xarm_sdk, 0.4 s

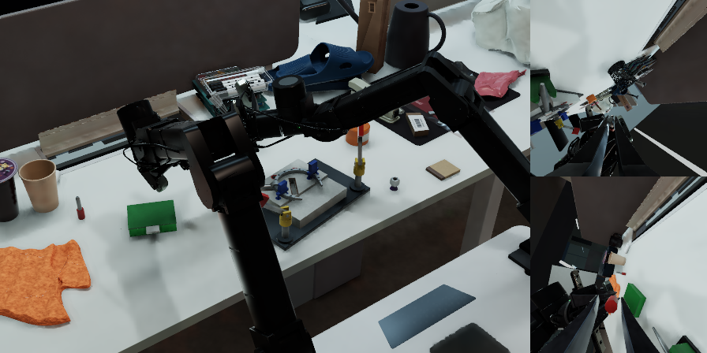R 532 124 150, 60 78 -19, 18 -36 -92, 30. L 532 158 137, 48 -75 -46, 82 19 54, 8. Camera -506 682 918, 67 -44 -60, -56 -83 0
right.set_servo_cartesian([531.8, 123.5, 150.1, -101.7, -20.8, -33.3])
right.set_gripper_position(287)
left.set_servo_cartesian([532.3, 158.1, 136.8, 130.7, 45.0, 63.8])
left.set_gripper_position(78)

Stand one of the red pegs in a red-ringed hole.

right.set_servo_cartesian([531.3, 124.0, 147.3, -102.2, -20.9, -33.0])
left.set_servo_cartesian([532.3, 158.1, 136.6, 130.8, 45.1, 63.9])
left.set_gripper_position(0)
